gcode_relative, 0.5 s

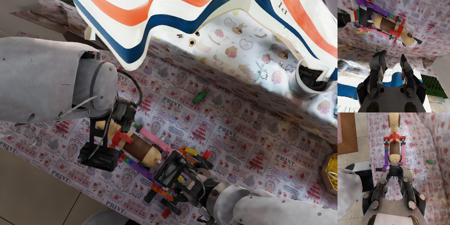R 263 71 187, 10 72 -68, 99 -15 -1, 22. L 305 231 248, 4 -10 -99, -23 97 -10, 35. Camera 202 52 1030, 20 11 -97, 46 -89 0

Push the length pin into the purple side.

T1 G91 G1 X0.0 Y0.0 Z0.0 A0.0 B0.0 C0.0 S0.0
T2 G91 G1 X38.2 Y-26.5 Z-36.7 A2.3 B-3.1 C-11.7 S36.4
